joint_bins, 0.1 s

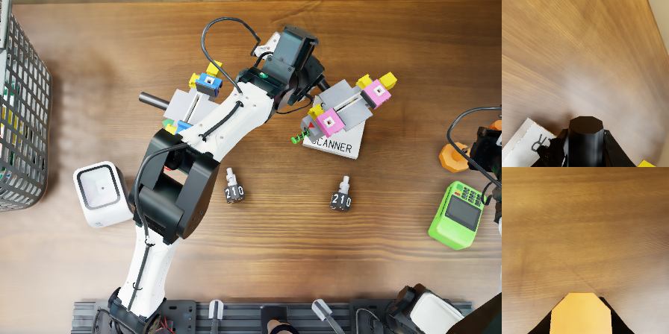R joints -34 74 43 -10 -19 -17, 333 -410 154, 76 -12 -63, -15 -99 0, 20. L joints -33 130 101 -17 6 -74, 499 -93 99, 53 -48 -70, 40 -59 70, 20. Camera 30 32 906, 30 1 -95, 0 -100 -1

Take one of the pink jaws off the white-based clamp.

128 129 126 131 128 128 0 128 128 128 128 128 128 35
